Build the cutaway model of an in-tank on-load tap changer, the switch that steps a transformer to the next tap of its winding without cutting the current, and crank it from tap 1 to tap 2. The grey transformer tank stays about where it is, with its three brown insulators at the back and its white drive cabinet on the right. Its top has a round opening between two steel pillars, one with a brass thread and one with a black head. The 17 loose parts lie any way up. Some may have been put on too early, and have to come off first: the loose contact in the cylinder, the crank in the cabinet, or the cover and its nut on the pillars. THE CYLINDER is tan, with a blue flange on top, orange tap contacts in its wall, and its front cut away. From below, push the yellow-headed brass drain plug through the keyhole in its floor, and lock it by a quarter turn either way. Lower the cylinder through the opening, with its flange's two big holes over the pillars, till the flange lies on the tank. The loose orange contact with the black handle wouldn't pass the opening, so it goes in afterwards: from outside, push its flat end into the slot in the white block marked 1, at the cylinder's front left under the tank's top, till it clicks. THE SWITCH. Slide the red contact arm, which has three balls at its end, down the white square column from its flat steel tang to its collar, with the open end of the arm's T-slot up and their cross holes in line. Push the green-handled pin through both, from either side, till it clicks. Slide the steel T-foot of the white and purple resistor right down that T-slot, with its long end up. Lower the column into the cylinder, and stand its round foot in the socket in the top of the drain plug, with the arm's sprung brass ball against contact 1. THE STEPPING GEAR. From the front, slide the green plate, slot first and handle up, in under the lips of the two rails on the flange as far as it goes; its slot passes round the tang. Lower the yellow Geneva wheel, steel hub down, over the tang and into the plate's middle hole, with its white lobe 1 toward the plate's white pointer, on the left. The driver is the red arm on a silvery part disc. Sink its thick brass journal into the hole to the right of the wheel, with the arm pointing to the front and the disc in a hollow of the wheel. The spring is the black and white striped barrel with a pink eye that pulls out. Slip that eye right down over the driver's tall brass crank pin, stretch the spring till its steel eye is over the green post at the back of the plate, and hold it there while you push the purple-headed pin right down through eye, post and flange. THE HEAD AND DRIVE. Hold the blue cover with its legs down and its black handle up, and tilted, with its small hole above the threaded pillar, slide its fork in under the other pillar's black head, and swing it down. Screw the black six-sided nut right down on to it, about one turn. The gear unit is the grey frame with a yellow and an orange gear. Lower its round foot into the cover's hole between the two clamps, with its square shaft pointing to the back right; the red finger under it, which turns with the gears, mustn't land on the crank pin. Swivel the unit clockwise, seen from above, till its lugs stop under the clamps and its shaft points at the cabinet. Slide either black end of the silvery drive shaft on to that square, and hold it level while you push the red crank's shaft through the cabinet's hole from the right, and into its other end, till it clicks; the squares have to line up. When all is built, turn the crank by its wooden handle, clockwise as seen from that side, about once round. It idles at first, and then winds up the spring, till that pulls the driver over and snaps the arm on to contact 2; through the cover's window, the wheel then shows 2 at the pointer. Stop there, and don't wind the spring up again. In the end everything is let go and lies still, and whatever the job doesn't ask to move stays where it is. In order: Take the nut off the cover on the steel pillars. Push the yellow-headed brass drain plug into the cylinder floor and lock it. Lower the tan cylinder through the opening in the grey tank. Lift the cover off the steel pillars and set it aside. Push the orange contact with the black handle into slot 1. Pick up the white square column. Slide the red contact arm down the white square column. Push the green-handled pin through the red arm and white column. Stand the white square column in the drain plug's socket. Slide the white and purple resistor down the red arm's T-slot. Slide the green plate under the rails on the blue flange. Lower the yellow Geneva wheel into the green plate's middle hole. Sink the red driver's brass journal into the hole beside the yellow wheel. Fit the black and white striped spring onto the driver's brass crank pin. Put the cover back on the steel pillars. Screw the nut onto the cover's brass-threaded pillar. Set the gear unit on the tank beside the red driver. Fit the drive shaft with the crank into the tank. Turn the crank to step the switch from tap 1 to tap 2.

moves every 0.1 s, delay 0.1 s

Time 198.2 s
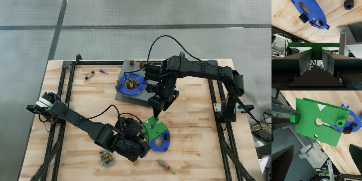C564 R524697315479576439553561559079 L506709298562566542433517572018

R481484563517493525500 L467495551507471496490
R481490565518493523500 L465513549509472500490
R477502562519491519500 L465533541510477505490
R475512559519489517500 L468543534509481508490
R473525554517488513500 L473542531508485509490
